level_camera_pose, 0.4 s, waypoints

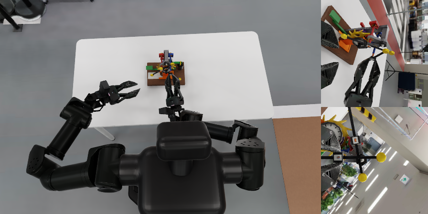R 48 1084 517, -15 -20 97, 78 -62 -1, 20. L -130 1066 446, 83 33 44, 47 0 -88, 27. Camera 1250, -1 95 30, 100 1 0
R512771379485480597578438499020 L467767361583533544547500412027

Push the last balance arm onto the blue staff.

R512771380486479597578438498000 L467767361583533544547499412028
